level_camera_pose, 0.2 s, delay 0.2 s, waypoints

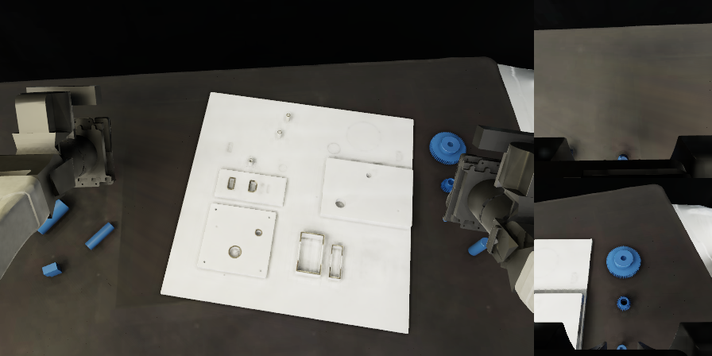R 310 666 268, 11 72 69, 99 0 -16, 33. L -270 691 335, -3 78 62, 100 0 4, 34. Camera 735, 1 91 42, 100 -1 0
R578667317511572569599500484033 L433673334497578562600500504034

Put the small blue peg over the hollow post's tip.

R579667322512567573599500484032 L433675335499579562600499503033
